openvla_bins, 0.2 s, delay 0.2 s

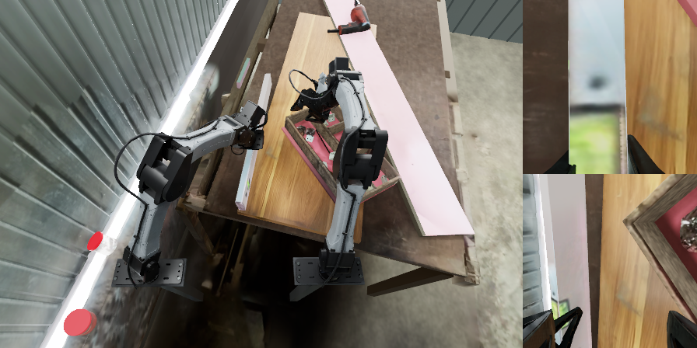R 137 -212 951, -54 13 83, 79 41 45, 67. L -26 -116 1008, 21 3 98, 97 7 -22, 23. Camera 922, 2 -48 -87

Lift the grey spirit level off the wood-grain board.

121 130 118 127 116 132 250 129 131 126 121 135 123 0
